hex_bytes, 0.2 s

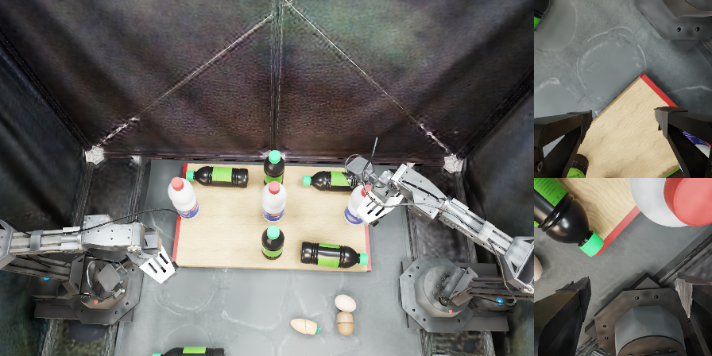R 275 1004 365, 1 100 1, 75 -1 66, 55. L -254 1014 243, 1 100 0, -68 1 73, 56. Camera 1238, 0 91 42, 100 0 0

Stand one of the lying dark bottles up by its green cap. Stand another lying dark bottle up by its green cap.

7117359007FB80A5E11679E36388B980C8089D4165
